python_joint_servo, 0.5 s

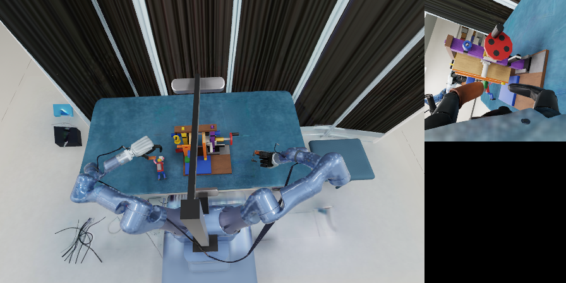R joints 29 -41 32 -103 -57 -24 107, 353 -280 169, 53 84 -12, 22 -28 -94, 31, tips 3 101 112, -8 127 135, -13 79 74, -29 85 66, -47 88 59. L joints -30 -72 -10 -51 131 84 -44, 357 246 193, -18 -54 -82, 57 -74 36, 35, tips -2 100 116, 14 133 135, 23 76 91, 36 82 75, 55 87 71. Camera -157 -29 1265, 47 -2 -88, -5 -100 -1
right.servo_j([0.508, -0.711, 0.552, -1.793, -0.994, -0.423, 1.874])
right.gripper.move(0.031)
right.move_thumb(0.003, 0.101, 0.112)
right.move_index(-0.008, 0.127, 0.135)
right.move_middle(-0.013, 0.079, 0.074)
right.move_ring(-0.029, 0.085, 0.066)
right.move_little(-0.047, 0.088, 0.059)
left.servo_j([-0.524, -1.261, -0.172, -0.896, 2.287, 1.470, -0.776])
left.gripper.move(0.035)
left.move_thumb(-0.002, 0.100, 0.116)
left.move_index(0.014, 0.133, 0.135)
left.move_middle(0.023, 0.076, 0.091)
left.move_ring(0.036, 0.082, 0.075)
left.move_little(0.055, 0.087, 0.071)

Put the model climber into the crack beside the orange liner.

right.gripper.move(0.036)
right.move_index(-0.008, 0.126, 0.135)
left.servo_j([-0.589, -1.205, -0.138, -0.900, 2.435, 1.468, -0.541])
left.gripper.move(0.042)
left.move_thumb(-0.002, 0.100, 0.115)
left.move_index(0.014, 0.132, 0.135)
left.move_ring(0.036, 0.082, 0.076)
